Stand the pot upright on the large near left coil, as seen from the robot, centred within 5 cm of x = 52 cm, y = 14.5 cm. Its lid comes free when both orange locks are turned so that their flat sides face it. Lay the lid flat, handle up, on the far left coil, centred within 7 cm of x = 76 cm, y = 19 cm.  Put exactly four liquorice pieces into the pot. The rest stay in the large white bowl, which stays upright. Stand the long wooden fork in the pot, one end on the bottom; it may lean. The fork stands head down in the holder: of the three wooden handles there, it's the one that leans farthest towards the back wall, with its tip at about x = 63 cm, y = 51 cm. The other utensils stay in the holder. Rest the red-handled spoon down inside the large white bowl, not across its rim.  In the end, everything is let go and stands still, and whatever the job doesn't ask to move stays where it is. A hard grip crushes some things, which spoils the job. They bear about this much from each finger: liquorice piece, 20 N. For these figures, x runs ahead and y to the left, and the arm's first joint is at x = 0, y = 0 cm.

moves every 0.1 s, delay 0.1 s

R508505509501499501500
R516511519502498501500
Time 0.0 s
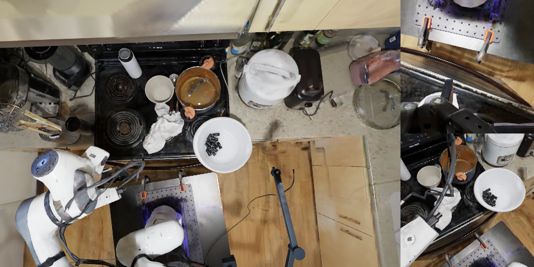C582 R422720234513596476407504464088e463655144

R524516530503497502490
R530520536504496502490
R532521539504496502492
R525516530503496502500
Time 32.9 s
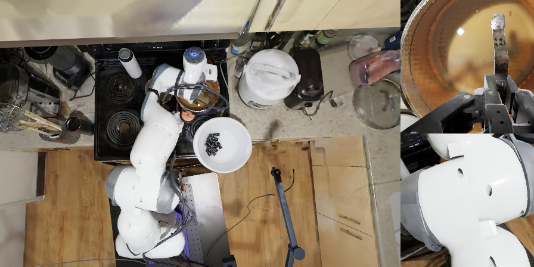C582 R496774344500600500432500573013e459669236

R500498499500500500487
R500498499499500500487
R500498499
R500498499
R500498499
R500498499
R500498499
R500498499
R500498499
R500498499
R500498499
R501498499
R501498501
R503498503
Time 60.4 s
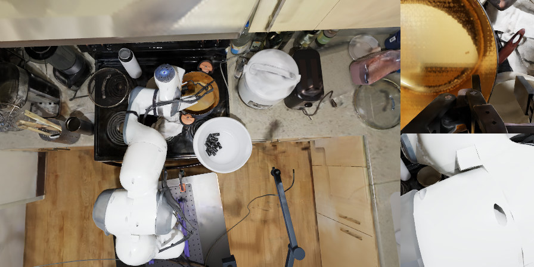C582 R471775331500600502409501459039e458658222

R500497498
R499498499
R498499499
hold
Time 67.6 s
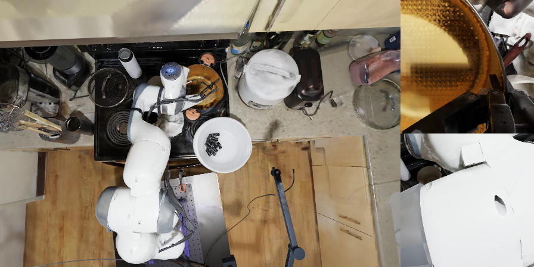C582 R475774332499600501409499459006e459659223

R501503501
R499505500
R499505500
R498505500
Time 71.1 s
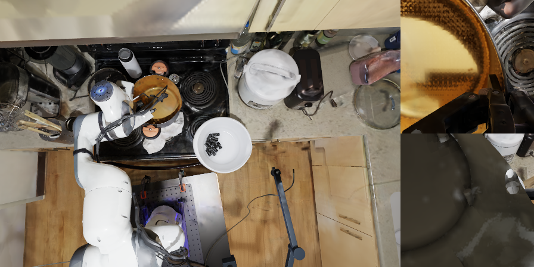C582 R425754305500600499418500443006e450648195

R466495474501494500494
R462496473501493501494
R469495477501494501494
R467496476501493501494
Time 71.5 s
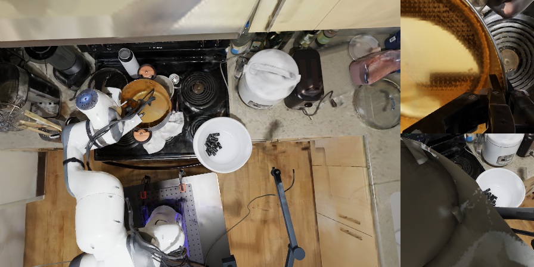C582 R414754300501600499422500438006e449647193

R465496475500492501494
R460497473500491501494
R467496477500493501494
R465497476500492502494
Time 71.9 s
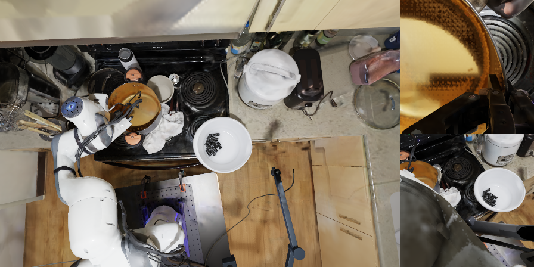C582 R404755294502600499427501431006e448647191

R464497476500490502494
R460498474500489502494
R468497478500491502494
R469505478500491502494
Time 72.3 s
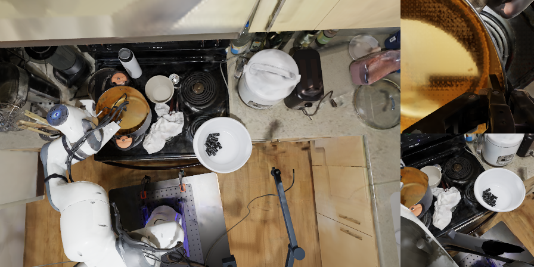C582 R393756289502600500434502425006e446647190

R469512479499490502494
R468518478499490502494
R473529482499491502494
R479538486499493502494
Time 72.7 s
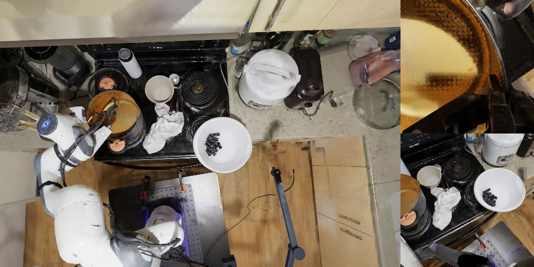C582 R384761283502600501441502419006e444648191

R487539490498495501494
R494542493498497501494
R497542496
R498537497
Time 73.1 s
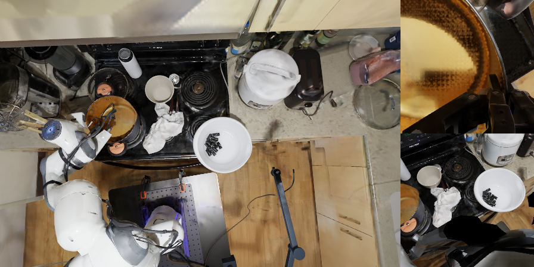C582 R381774281500600500443500418006e442649197

R497533495
R496527493
R496520493
R495515491
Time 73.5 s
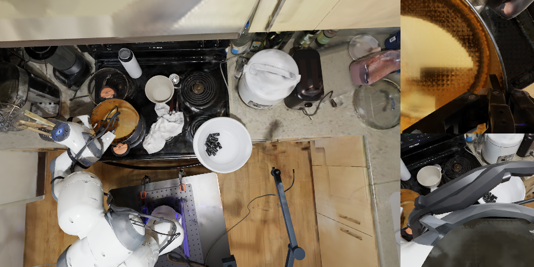C582 R380784280500600500444500417006e440651203

R495511491
R496509491
R497505492
R498505492
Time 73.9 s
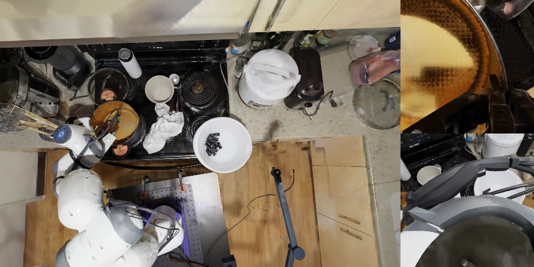C582 R379788279500600500444500417006e438652205

R499504493
R498506492
R498508491
R498509490
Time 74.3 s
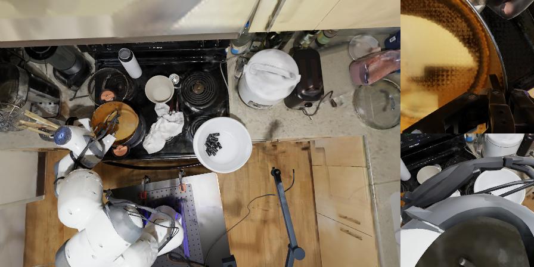C582 R378789279500600501444501417006e438652206

R498508491
R499506491
R500505492
R500504492
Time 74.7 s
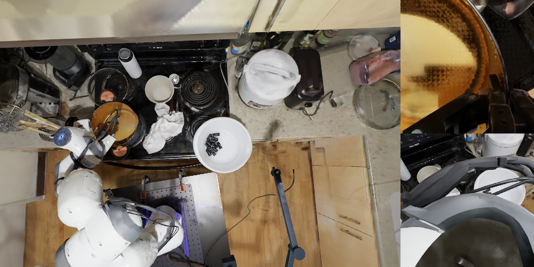C582 R378790279500600501444501417005e438652206

R500504492
R500504492
R500504492
R501504493
R502503495
R502503496
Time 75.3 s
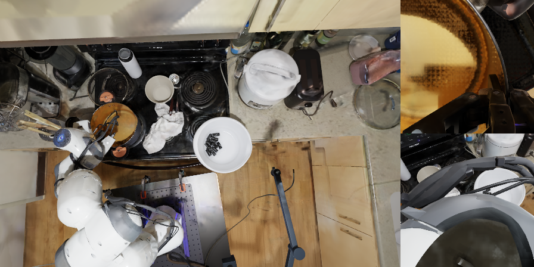C582 R377791277500600501445501417005e438652206

R502502497
R502502498
R502501499
R502501499
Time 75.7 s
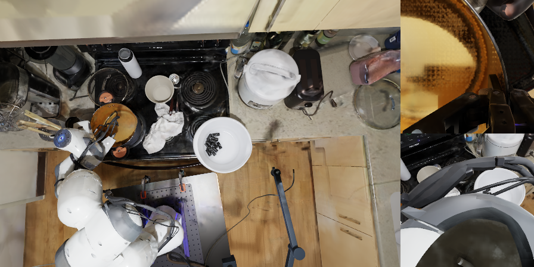C582 R378791277500600500445500417005e438652206

R502501499
R502501499499501500517
R502501499499501500517
R502501499499500500516
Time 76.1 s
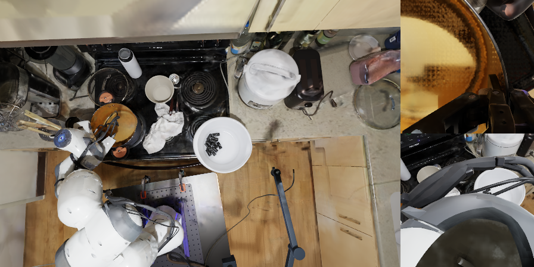C582 R378791277500600500444500417015e438652206

R501501499500499499506
R500501498
R500501498
R500501498
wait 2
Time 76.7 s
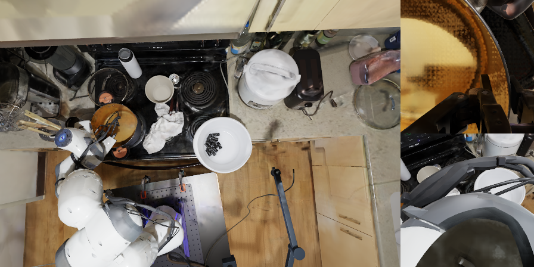C582 R378791277500600500443500418022e438652206

hold
hold
R501483501
R501466501
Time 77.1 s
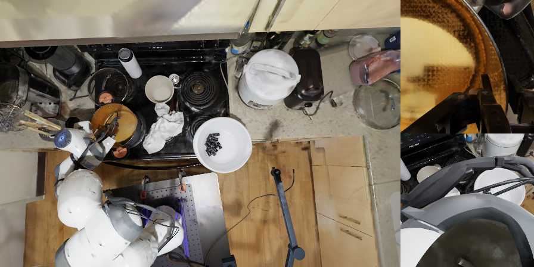C582 R378791276500600500444500417022e438652205

R505444501
R507428500
R519436498500499502500
R531452496500497502500
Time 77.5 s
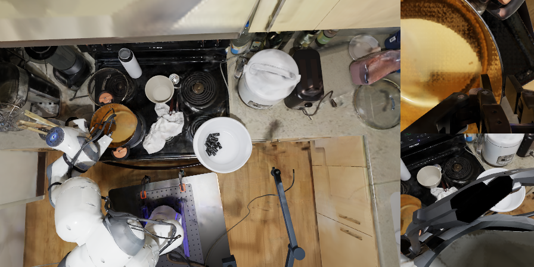C582 R380775277502600501445502417022e442649196

R542469496499497502500
R535485496499498502500
R537494495499498502500
R539498494499497503500
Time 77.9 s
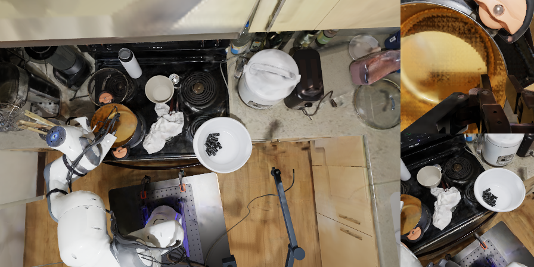C582 R391767277502600501448502415022e446647186

R545500494499497503500
R536499496500498503500
R537498497500498503500
R537498497501497503500
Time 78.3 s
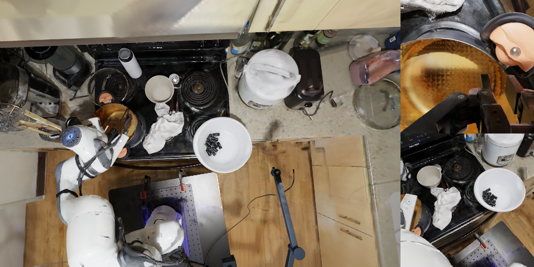C582 R403768275503600500450501413022e449646181

R543498497501496503500
R534498498501497503500
R536498498502497503500
R538498498502497503500
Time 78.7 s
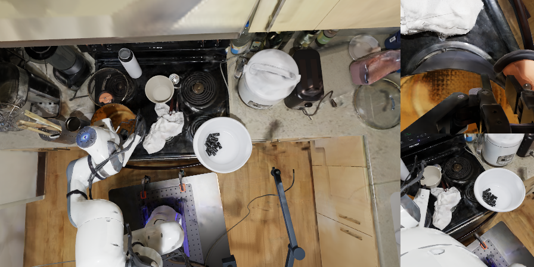C582 R414768274502600500454501411022e452646176

R544499498502497503500
R536499500502498503500
R538498500503497502500
R540498501503496502500
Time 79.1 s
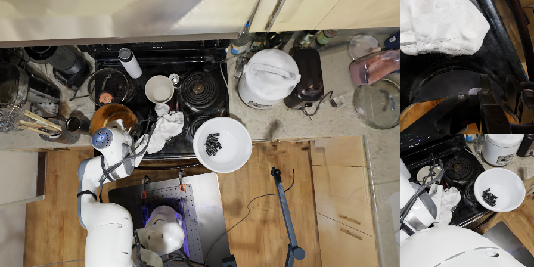C582 R426769273501600499456499410022e455647172

R546499501504496501500
R538499502504497501500
R539499502504497501500
R541499502504496501500
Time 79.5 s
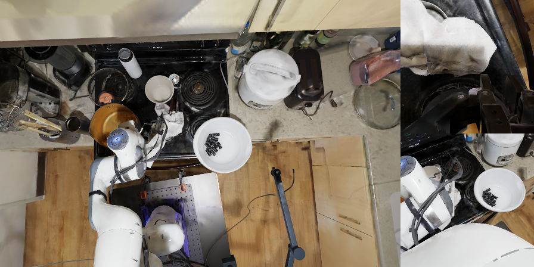C582 R437769272500600499459499409022e457647169

R547499502504495501500
R538499503504496501500
R539499503504497501500
R541499503504496500500
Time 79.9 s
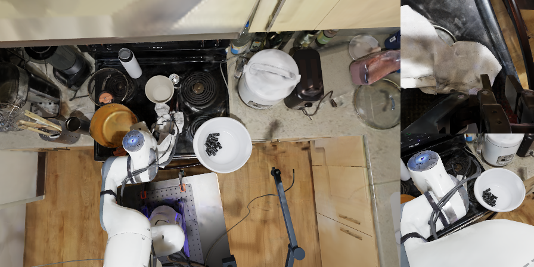C582 R449769271499600499462499407022e458648166

R547499503504496500500
R539499504504497500500
R540499503504497501500
R542499503504496500500
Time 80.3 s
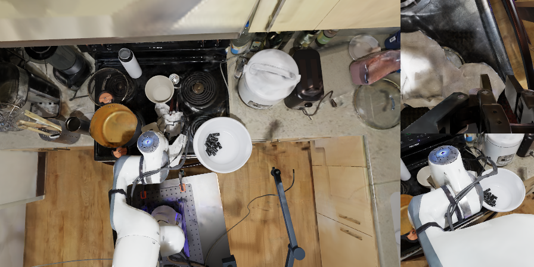C582 R460769271499600500465499406022e459648165

R548499503504496500500
R539499504504497500500
R541499504504497500500
R543498505504496500500
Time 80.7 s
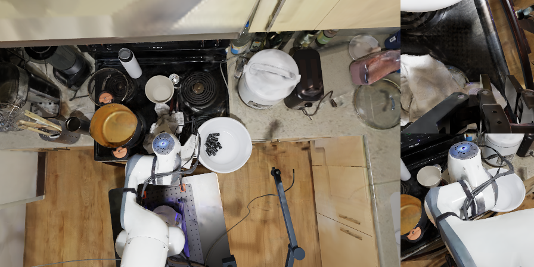C582 R472770270498600500468500405022e460648164

R550498505504496500500
R542498507504497500500
R544498508503497499500
R547499508503496499500
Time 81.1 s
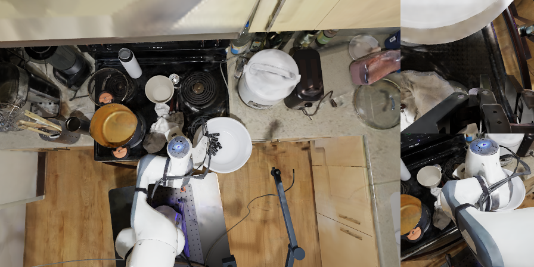C582 R482770268497600502472501404022e461648164

R554500508503496499500
R546501508502497498500
R548503508502497498500
R550505508502496498500
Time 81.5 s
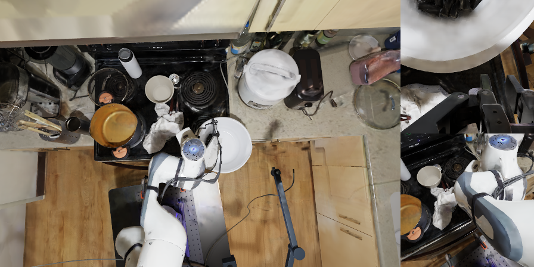C582 R493770268496600503475502403022e463648166

R556506508502496498500
R548505508502497498500
R542516508502498498500
R537527510503498499500
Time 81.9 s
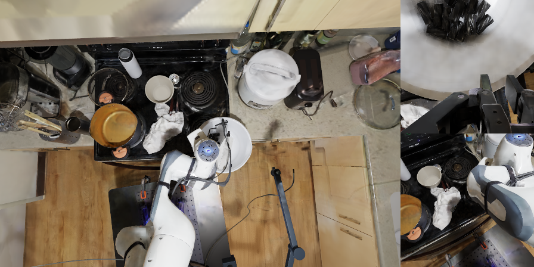C582 R505772267496600504479503402022e465648171

R535537510503498499500
R528545511503499500500
R520548512
R513546512502500499500
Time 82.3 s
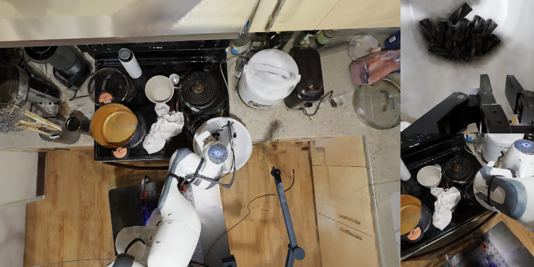C582 R511782268495600506480505402022e466647181

R511541511
R511528508502500498500
R512522507503501498500
R512518507503501498500
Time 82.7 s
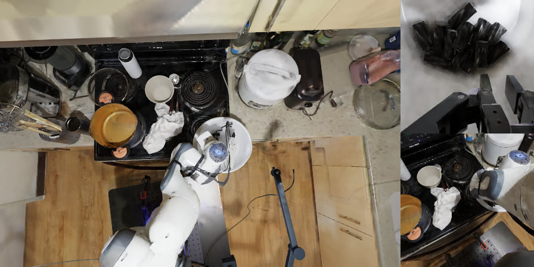C582 R510793269494600506481505402022e466648193

R512516507503501498500
R511516506503501498500
R511514507502501498500
R511513507502501497500
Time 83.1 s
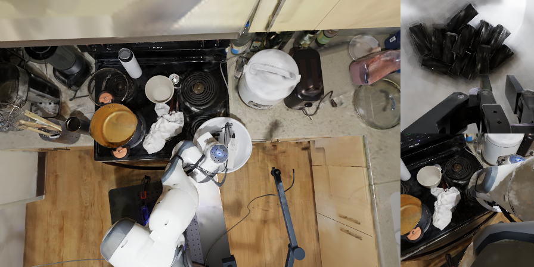C582 R511797269493599507481506402022e465649199

R511512508502501497500
R510512509502501497500
R510511508502501497500
R511508508502500497500
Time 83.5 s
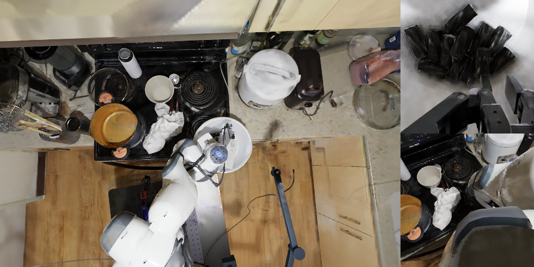C582 R510800269493599508481506402022e465650202

R512505508502500497500
R513502508502501497500
R513501508502501497500
R512501507502501497500
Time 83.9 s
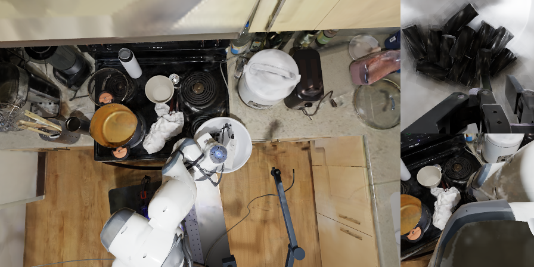C582 R510801269493599507481506402022e465651204

R512501507502501497500
R510502505
R507502503
R504501501
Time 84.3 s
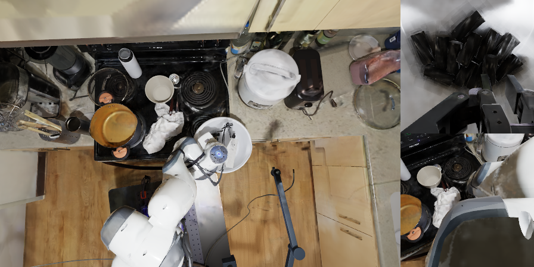C582 R513801271495599509481508402022e465651205

R502500500
hold
hold
hold
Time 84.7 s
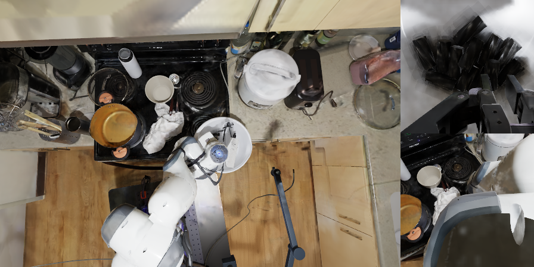C582 R514801271496600509481508402022e464652207

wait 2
R499506501500501501500
R499512501501502501500
R500515501
R502517500
R503516501
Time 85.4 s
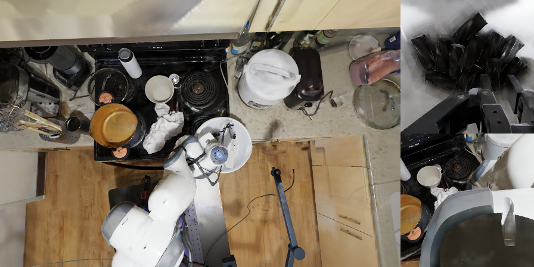C582 R513804271495599511479509403022e464652209

R503514502
R503512502
R503511502
R503508501
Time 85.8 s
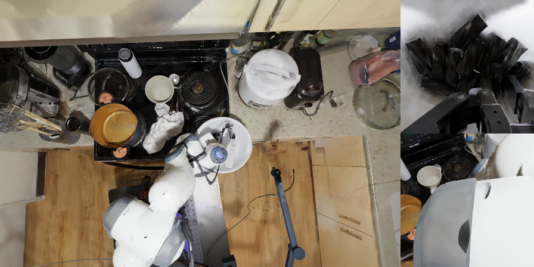C582 R513807271495599510479509403022e464654213

R502506501
R502504501
R502502501
R502502501
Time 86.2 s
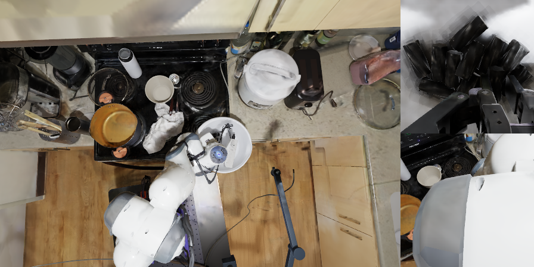C582 R513808271495599510479509403022e465655214

R502502501
R502502501499500500493
R501502501499500500493
R500501500499500500495
hold
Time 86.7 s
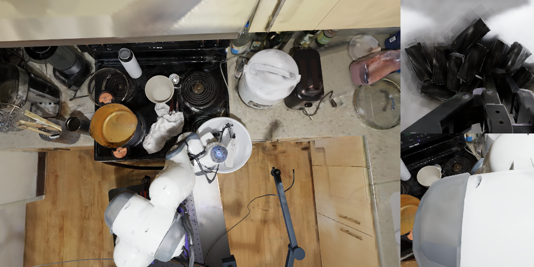C582 R513808272495599510479509403015e465655215

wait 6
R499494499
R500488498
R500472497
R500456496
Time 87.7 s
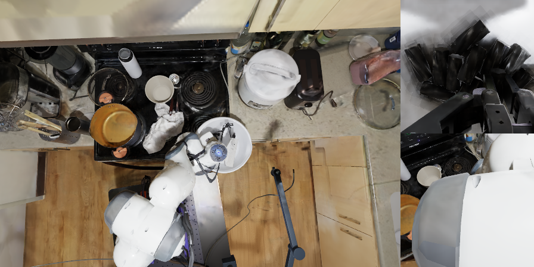C582 R515808271497600507480506402015e465654213

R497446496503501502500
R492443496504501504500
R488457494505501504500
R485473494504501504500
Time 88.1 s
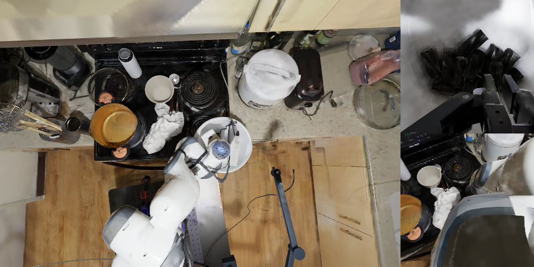C582 R518795271499600507480506402015e465651203

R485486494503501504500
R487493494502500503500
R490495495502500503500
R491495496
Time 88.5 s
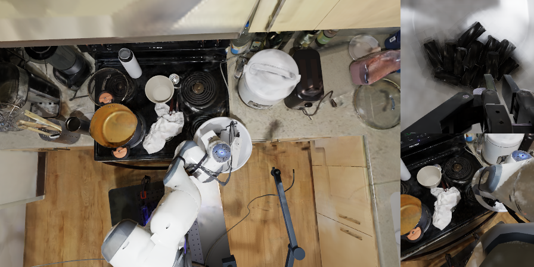C582 R516793270497600508479507403015e466649196

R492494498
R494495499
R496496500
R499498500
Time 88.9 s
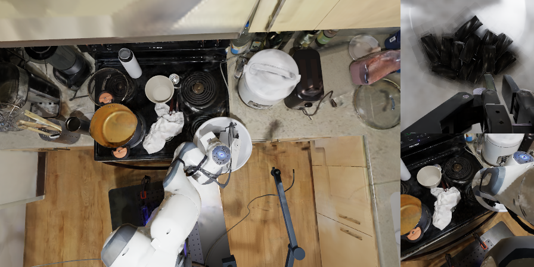C582 R514791270495599510478509403015e466648194

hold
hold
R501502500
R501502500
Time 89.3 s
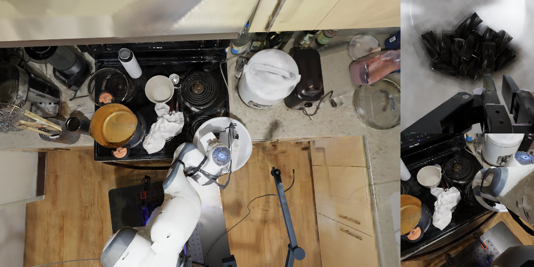C582 R514791270495599510478509403015e466648192

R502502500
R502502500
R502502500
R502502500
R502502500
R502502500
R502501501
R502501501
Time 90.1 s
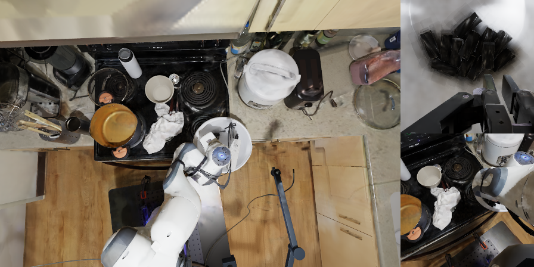C582 R514791269495599510479509403015e466648193

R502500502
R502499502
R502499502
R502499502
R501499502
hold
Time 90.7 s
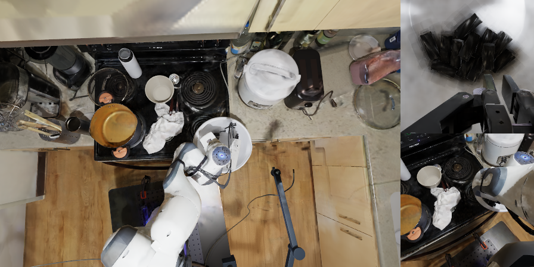C582 R514791270495599510479509403015e466648193

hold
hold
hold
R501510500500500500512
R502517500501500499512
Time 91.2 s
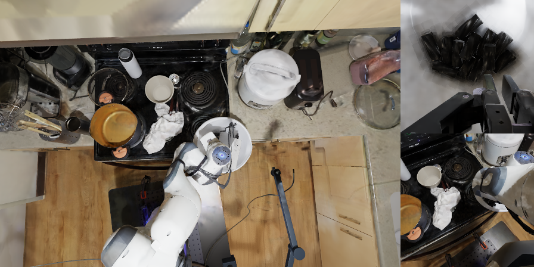C582 R514791270495599510479509403017e466649194

R503522501501499499509
R503519501
R502518501
R502515503501499498500
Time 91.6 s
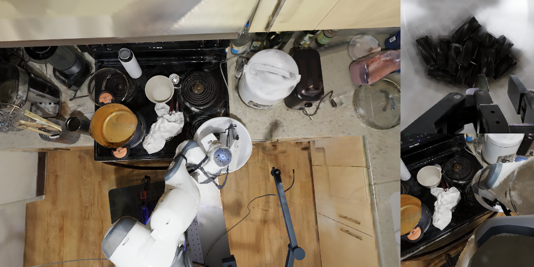C582 R515797269494599510479509403027e466650200

R502513504
R502512503
R503511503502500498500
R503511502
